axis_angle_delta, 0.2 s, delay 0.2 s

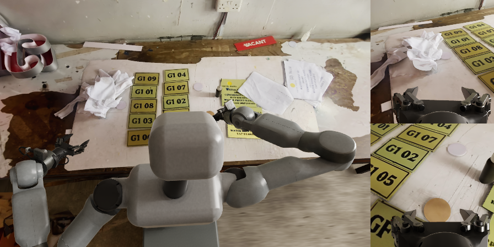R 458 -209 25, 50 33 -80, 54 -84 0, 89. L 301 451 134, 77 -30 -56, -38 -92 -3, 89. Camera -139 -24 1092, 46 -3 -89, -5 -100 1

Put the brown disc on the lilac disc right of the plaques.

right position: 0.3 0.3 -0.6; rotation: 0.95 -0.15 -0.27 0.2; gripper: 6.9
